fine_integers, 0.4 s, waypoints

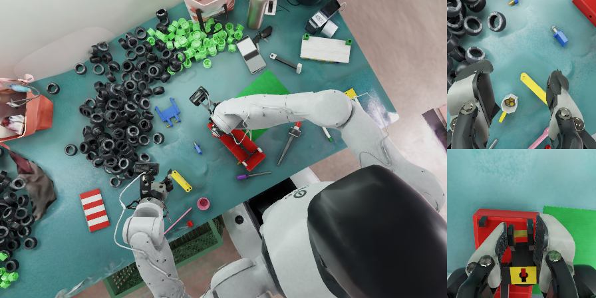R 493 60 94, 32 8 -94, 32 -95 2, 26. L 366 341 258, 56 -32 -77, -50 -87 0, 49. Camera 296 130 1265, 4 -2 -100, -48 -88 0
49253,6046,9426,-30249,-5061,-5196,2571,36609,34067,25836,27000,-7261,9853,4940

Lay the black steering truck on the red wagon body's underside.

49668,7455,8814,-30207,-4238,-5308,16,36611,34050,25849,27006,-7258,9854,4966
